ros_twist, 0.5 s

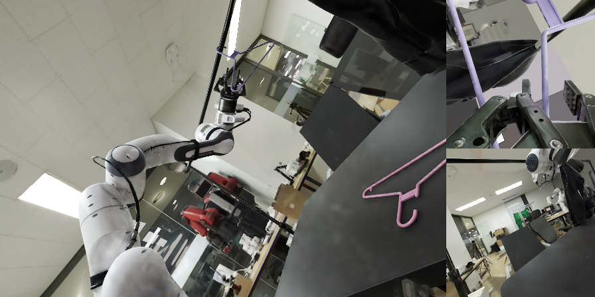R 773 -129 625, 34 -91 25, -39 10 91, 42. Camera -53 -562 327, 68 71 19, 48 -23 -85

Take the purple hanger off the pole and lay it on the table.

twist: {linear: {x: 0.000, y: 0.000, z: -0.001}, angular: {x: 0.00, y: 0.00, z: 0.00}}
gripper: {position: 0.000}
